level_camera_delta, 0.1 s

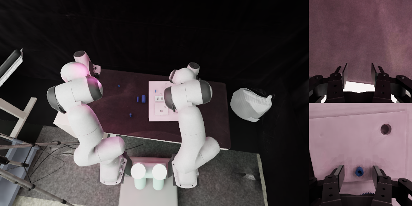R 281 1165 729, 0 100 0, -100 0 7, 42. L -457 1088 746, 0 100 0, 2 0 -100, 36. Camera 1209, 2 88 47, 100 -2 0

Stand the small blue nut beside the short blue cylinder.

R500498498500500500499 L500500500500500500501
